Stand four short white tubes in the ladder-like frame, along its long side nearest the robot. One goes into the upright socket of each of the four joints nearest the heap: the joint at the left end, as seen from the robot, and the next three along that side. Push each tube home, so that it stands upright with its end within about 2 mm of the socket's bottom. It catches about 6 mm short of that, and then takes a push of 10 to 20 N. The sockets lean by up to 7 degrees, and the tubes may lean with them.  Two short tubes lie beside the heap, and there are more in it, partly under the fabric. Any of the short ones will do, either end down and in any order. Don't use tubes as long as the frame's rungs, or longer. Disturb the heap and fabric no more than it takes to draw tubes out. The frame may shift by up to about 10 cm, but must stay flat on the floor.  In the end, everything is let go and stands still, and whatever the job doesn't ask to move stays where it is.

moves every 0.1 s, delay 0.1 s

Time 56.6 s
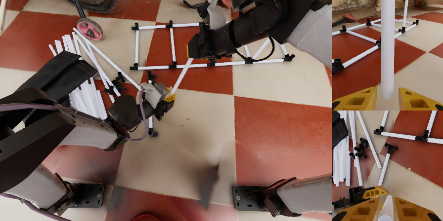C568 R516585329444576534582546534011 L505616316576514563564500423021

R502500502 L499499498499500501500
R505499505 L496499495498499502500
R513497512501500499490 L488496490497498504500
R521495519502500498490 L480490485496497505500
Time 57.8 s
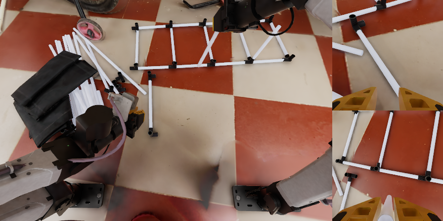C568 R538581354466576555594522527011 L473620300544556571588490453021

R537509539509507485490 L426492490484461501500
R530512532506505488490 L429487493486461500500
R521520523503503491490 L433481495488462499500
R516527517501502494490 L433483493488463500500
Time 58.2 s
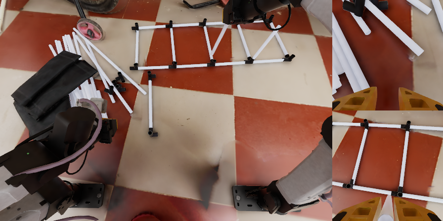C568 R547581364479574564597509522011 L449624292513575565599492489021

R512531510499501495490 L437488492488466501500
R510534504496501496490 L441491492488469502500
R510523504497501497490 L455499496491477502500
R509515504498501498490 L466508500494484501500
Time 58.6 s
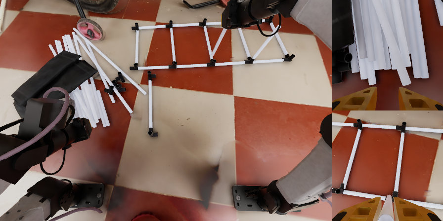C568 R549587367482573566598505521011 L424622287485587547594498533021

R509511504 L480518503497491501500
R509511504498501498490 L490525505499497500500
R509510504 L496526500
R509509504 L497522497496501501500
